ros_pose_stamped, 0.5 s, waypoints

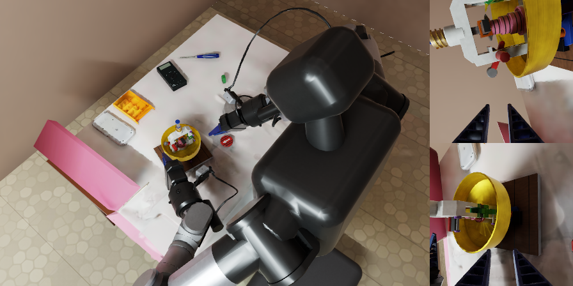R 362 -77 127, 63 43 -65, -20 -71 -67, 26. L 427 100 137, 85 -46 -25, -14 26 -96, 22. Camera -42 415 1153, 32 -39 -86, -78 -62 -1
right_pose: {position: {x: 0.3620, y: -0.0770, z: 0.1272}, orientation: {x: -0.883, y: 0.214, z: -0.280, w: 0.311}}
right_gripper: {position: 0.0264}
left_pose: {position: {x: 0.4274, y: 0.1002, z: 0.1369}, orientation: {x: -0.348, y: 0.709, z: -0.501, w: 0.354}}
left_gripper: {position: 0.0221}

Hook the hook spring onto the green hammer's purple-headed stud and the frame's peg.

right_pose: {position: {x: 0.3421, y: -0.1351, z: 0.1095}, orientation: {x: -0.917, y: 0.182, z: -0.254, w: 0.248}}
right_gripper: {position: 0.0265}
left_pose: {position: {x: 0.4172, y: 0.1040, z: 0.1379}, orientation: {x: -0.436, y: 0.681, z: -0.488, w: 0.330}}
left_gripper: {position: 0.0225}
